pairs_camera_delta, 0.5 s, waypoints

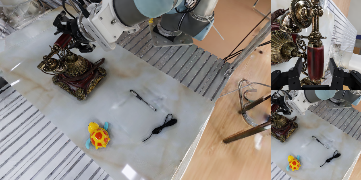R -242 -173 554, -75 2 66, -54 -60 -59, 56. Camera 656, 3 -49 -87

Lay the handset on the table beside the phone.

position x=-2 y=+2 z=+3 rotation rx=+0.1 ry=+0.3 rz=+0.1 grip=-1
